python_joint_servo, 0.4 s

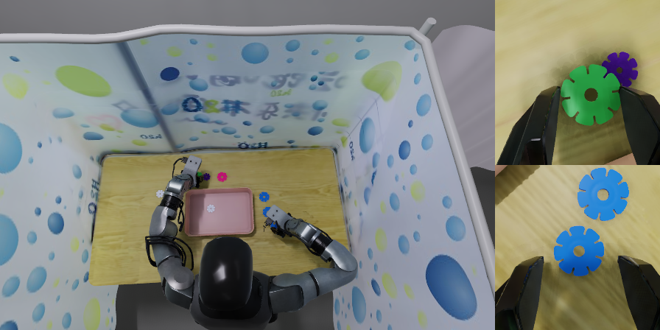R joints -45 -71 50 -23 59 50 10, 232 -148 34, 25 33 -91, 79 -61 0, 50. L joints -72 42 -46 44 -57 55 -8, 403 174 39, 47 -17 -87, -32 -95 1, 39. Camera 44 -23 1134, 36 0 -93, 4 -100 2
right.servo_j([-0.778, -1.235, 0.865, -0.401, 1.034, 0.869, 0.176])
right.gripper.move(0.050)
left.servo_j([-1.264, 0.725, -0.801, 0.761, -0.995, 0.954, -0.142])
left.gripper.move(0.039)

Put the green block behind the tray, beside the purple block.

left.servo_j([-1.321, 0.656, -0.883, 1.045, -0.880, 0.812, -0.320])
left.gripper.move(0.028)
